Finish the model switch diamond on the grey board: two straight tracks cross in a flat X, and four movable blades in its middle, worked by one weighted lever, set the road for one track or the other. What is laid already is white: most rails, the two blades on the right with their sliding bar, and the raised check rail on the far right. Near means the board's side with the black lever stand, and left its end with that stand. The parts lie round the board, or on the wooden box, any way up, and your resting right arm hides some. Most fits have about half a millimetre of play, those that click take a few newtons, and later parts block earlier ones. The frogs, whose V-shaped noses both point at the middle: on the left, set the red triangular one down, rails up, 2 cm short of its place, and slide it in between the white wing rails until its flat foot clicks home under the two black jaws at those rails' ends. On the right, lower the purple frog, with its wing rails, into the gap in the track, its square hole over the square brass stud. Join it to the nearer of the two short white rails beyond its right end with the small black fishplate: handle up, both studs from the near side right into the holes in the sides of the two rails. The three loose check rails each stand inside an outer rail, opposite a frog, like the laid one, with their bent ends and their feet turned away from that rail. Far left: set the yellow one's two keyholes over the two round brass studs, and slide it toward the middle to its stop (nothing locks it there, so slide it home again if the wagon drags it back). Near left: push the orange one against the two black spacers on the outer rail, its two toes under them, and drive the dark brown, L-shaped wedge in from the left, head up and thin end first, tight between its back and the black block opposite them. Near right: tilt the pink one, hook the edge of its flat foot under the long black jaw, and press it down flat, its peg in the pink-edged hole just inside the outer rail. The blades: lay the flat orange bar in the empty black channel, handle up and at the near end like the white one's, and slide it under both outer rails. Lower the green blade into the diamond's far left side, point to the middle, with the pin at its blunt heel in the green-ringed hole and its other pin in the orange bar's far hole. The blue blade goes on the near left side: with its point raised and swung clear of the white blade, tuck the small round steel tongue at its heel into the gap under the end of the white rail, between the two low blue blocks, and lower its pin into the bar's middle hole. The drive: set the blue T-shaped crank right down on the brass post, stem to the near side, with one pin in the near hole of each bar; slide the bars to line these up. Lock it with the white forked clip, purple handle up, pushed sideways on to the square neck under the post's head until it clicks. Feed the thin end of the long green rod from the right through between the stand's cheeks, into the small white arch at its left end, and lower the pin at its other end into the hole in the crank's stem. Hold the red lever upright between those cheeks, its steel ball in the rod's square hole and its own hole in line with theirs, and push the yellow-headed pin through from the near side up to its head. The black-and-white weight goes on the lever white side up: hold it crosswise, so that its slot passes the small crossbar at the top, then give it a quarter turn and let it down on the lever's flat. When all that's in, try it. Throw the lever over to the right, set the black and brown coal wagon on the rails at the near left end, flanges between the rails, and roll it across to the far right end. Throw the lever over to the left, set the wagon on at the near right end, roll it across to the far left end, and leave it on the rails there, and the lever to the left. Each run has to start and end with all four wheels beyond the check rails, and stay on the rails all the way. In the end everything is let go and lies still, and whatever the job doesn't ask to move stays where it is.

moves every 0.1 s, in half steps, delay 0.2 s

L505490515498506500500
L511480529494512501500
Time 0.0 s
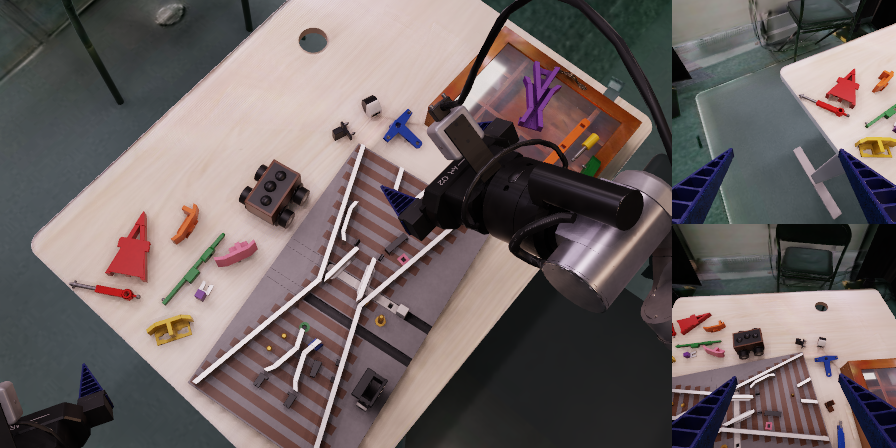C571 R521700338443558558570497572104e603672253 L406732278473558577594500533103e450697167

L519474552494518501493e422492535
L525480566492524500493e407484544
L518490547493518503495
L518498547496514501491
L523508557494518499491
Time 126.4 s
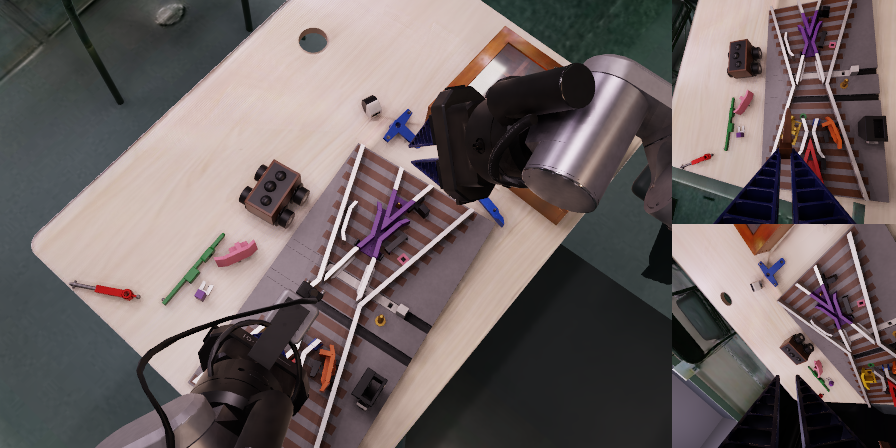C571 R524701340468586540520548415018e603647275 L481716285513585552585517450011e420670218

R538554511524492485500 L516550461471482499490
R534566506517494488500 L516556461471484499490e521498517
R524550502510498492500 L508542473480490499490e504486517
R509526496 L506542483484490500490
R502504500e499510496 L507554479479486501490
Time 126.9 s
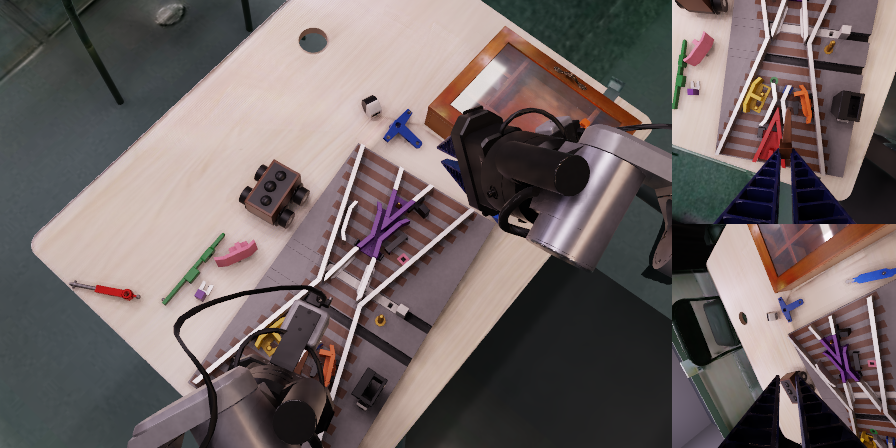C571 R533712344475579556531561427018e607650268 L485727275509594531592504460011e427672222

L510552476479488501490
L504542484487494501490e504492511
L501538488494496501490e496486509
L497532493
L499526494498498501490
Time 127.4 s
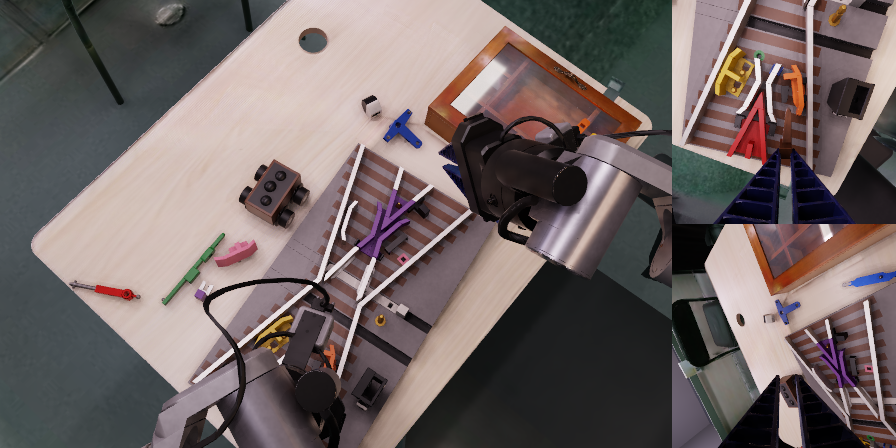C571 R533713344475579556531561427018e608652267 L487738271507598520595500468011e430673224

L501522494
L501518494496500499490
L501516494e498492508
L501516496e500490510
L499514498500500502490
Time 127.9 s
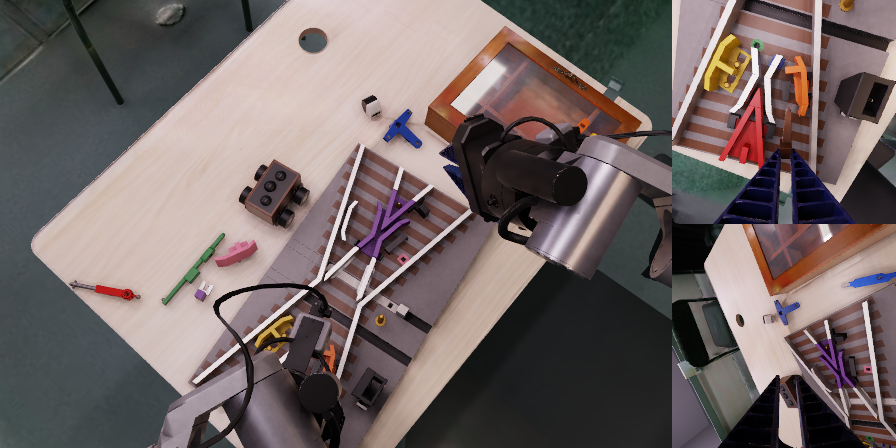C571 R534713344475579556531561427018e608652267 L488744270507598518595499469011e430673224

L499514496
L500508498
L500504498
hold
hold
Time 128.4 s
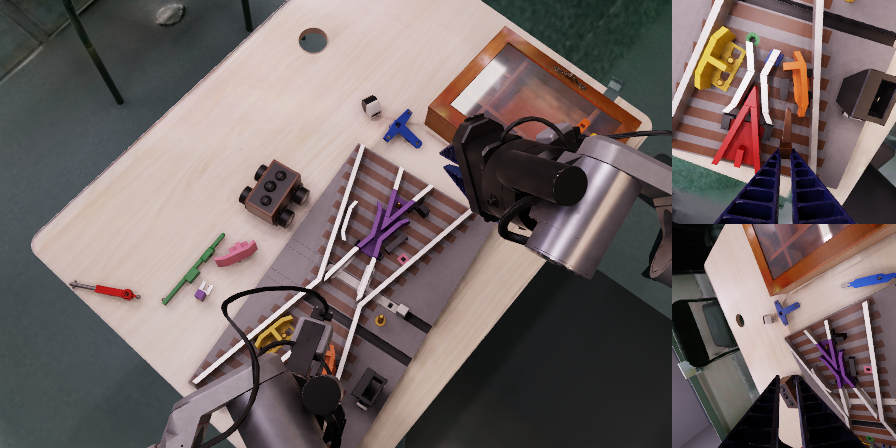C571 R534713344475579556531561427018e608652267 L487746270506598518595499469011e431672224

L500508498498500501490
L500514500
L500514500
L500514500
L500516498
L500516498
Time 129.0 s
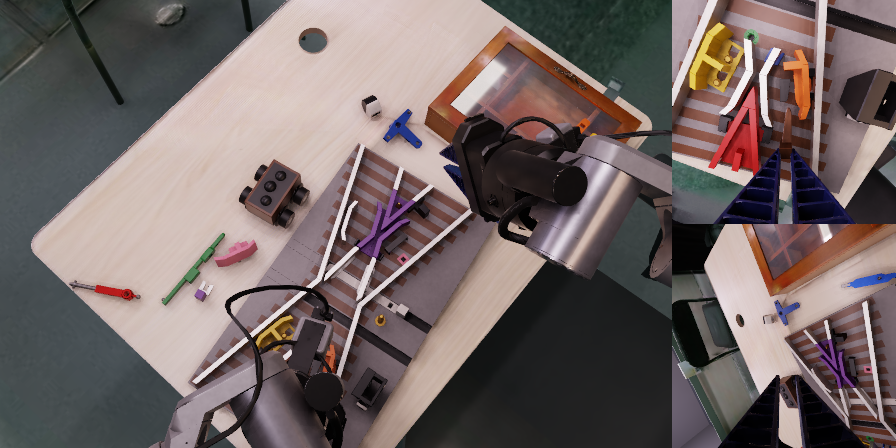C571 R534713344475579556531561427018e608652267 L488749270506598517595500470011e431673224

L500516498
L500514500
L500510500e500492508
L500506500e500490508
L498502501
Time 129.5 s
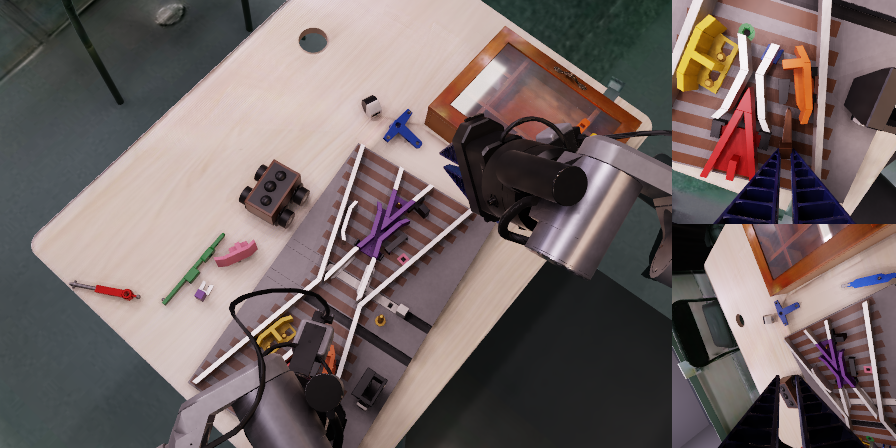C571 R534713344475579556531561427018e608652267 L488752270506598517595499470011e432673224

L496504499
L498504500
L498504500
L500500500
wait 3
L501502504
L502502509
L502502509
L504502511
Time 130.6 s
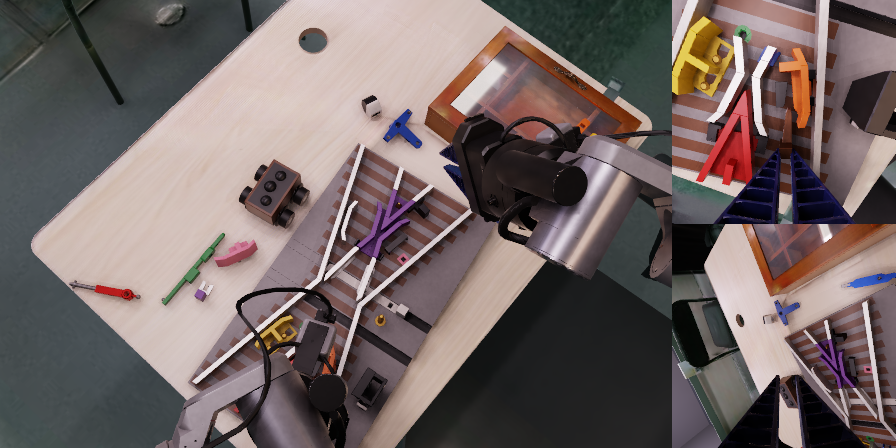C571 R534713344475579556531561427018e608652267 L488752271506598517595500469011e433672225

L504502511
L504502509
L500500500
L500500500
hold
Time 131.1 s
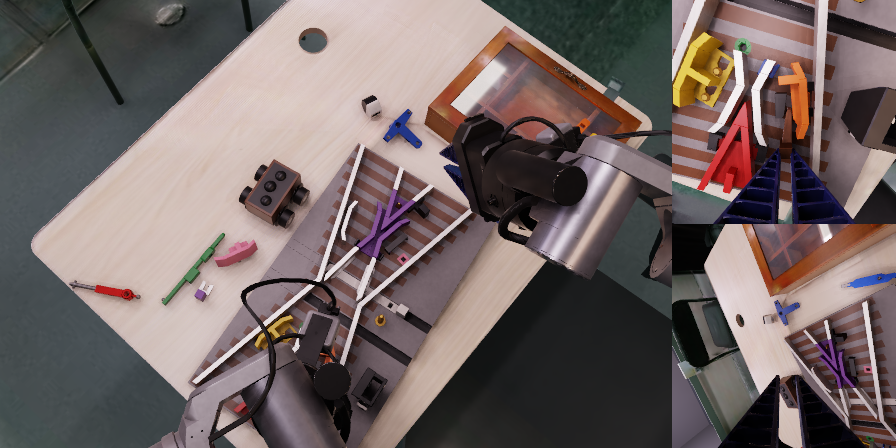C571 R534713344475579556531561427018e608652267 L489752273506598517595500469011e435672226

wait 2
L498502500
L496502499
L499502498
hold
L500502502
L501502506
L502502509
L502502509
L502502509
L502502509e505486514
L501502504e502488511
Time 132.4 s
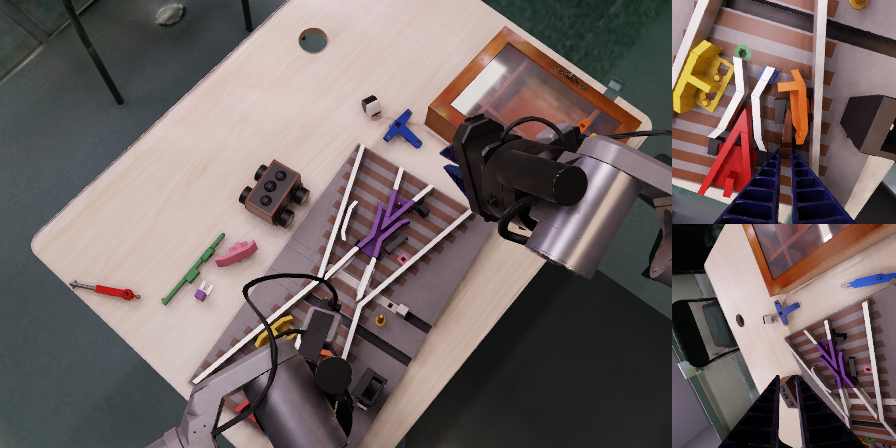C571 R534713344476579556531561427018e608652267 L490752274506598517595500469011e435671227

hold
hold
hold
L498502500500498502514
L498502500500498502508
L498502500500500500505
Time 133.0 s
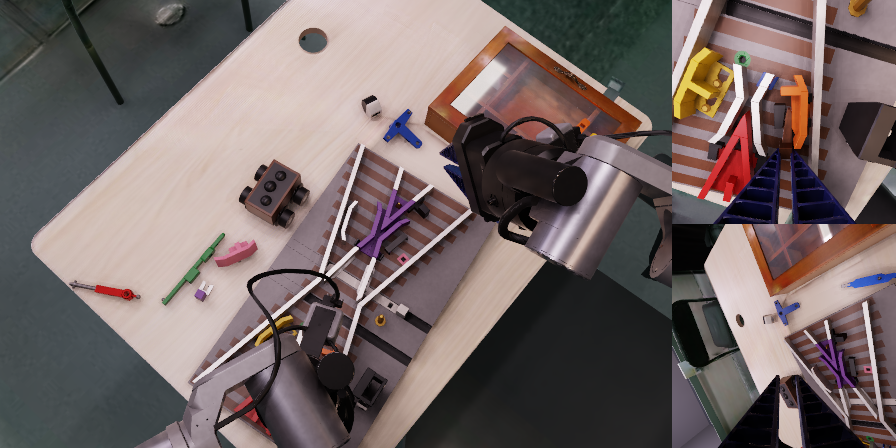C571 R534713344476579556531561427018e608652267 L490753275506598517595500470013e436670228

hold
hold
hold
L501498496
L500500492
L495502488
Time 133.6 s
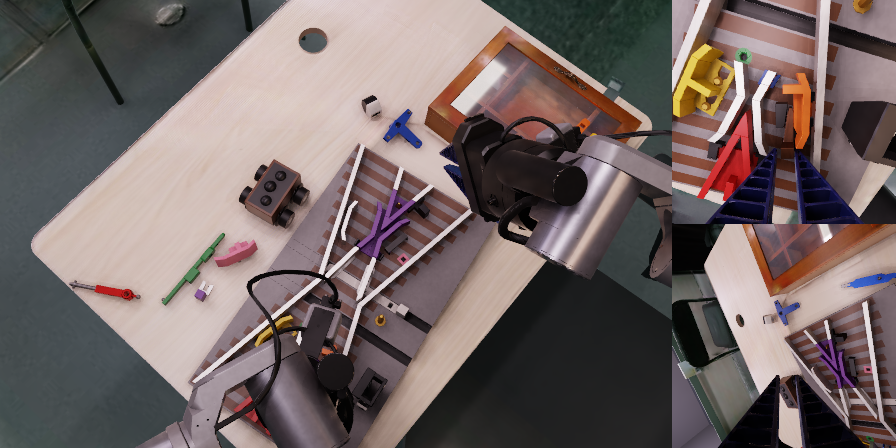C571 R534713344476579556531561427018e608652267 L490753275506598517595500470019e435670228

L493504486
L496504491500502500486
L497502495500502500486
L498500500500500500494
L499500498
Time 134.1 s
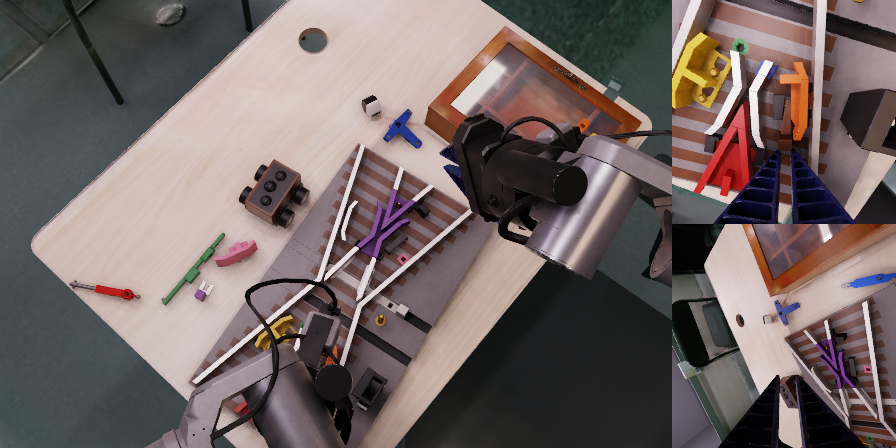C571 R534713344476579556531561427018e608652267 L490753273506598517595500469003e434671227

L499502498
L498502500
hold
L501500502
L503500505
L504500509
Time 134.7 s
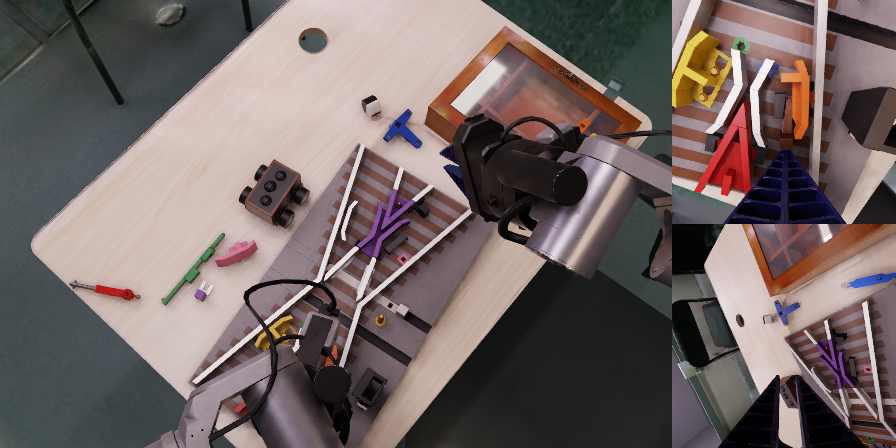C571 R534713344476579556531561427018e608652267 L489753273506598517595500470002e434671227

L506500510e507488514
L506498510e507486514
L504498509
L504500507
L504500507
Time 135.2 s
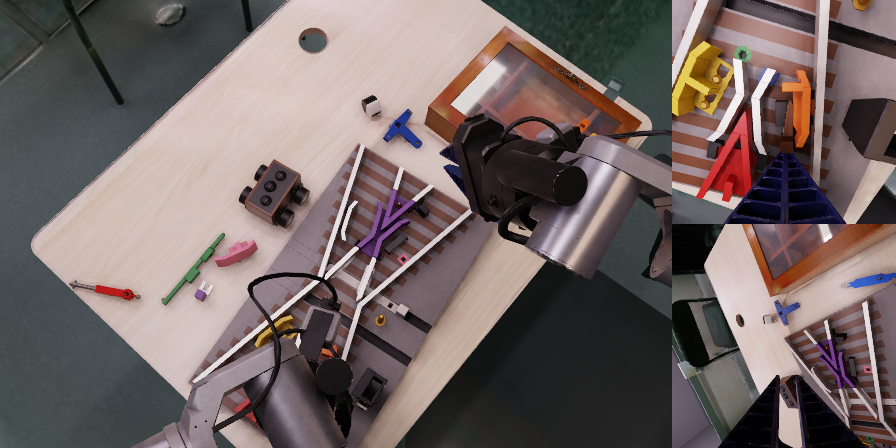C571 R534713344476579556531561427018e608652267 L490753275506598517595500470002e435669229

L504500507
L506500508
L508498510
L507496512e509488513
L509496514e509486514
